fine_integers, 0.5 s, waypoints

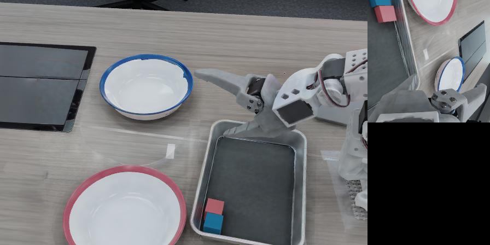R 197 -42 74, 70 -14 -70, 66 -21 72, 83. Camera 205 378 490, 7 -70 -71, -100 -10 0
19747,-4211,7434,19568,14808,6910,8334

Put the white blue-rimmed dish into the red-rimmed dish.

24522,-11414,6936,21315,13568,4824,3016
